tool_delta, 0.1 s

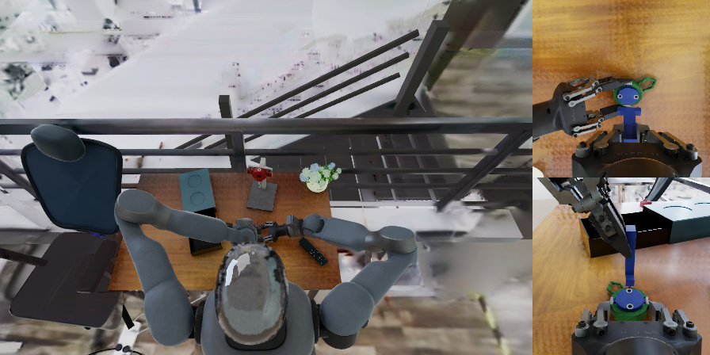R -67 1256 508, -86 50 8, 9 1 100, 52. L -74 1169 502, 5 87 49, -100 1 8, 18. Camera 1268, -1 84 55, 100 1 0

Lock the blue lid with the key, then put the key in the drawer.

R500500500500500500459 L502501506499500501482
